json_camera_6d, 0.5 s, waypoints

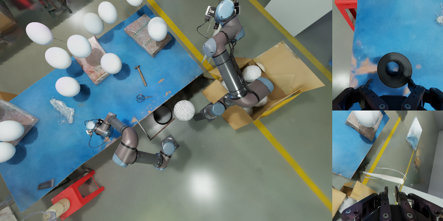R 356 -616 862, 26 -46 85, 28 -80 -53, 21. L -697 206 1382, -19 25 95, -52 -85 12, 88. Camera 1486, -4 -13 -99
{"right": {"position": [0.356, -0.616, 0.862], "rotation": [-0.925, -0.372, 0.082, 0.276, -0.804, -0.527], "gripper": 0.021}, "left": {"position": [-0.697, 0.206, 1.382], "rotation": [-0.835, 0.466, -0.294, -0.517, -0.847, 0.123], "gripper": 0.088}}

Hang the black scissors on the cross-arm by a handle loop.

{"right": {"position": [0.356, -0.615, 0.862], "rotation": [-0.924, -0.372, 0.082, 0.277, -0.804, -0.527], "gripper": 0.021}, "left": {"position": [-0.714, 0.246, 1.373], "rotation": [-0.818, 0.482, -0.313, -0.540, -0.832, 0.129], "gripper": 0.087}}
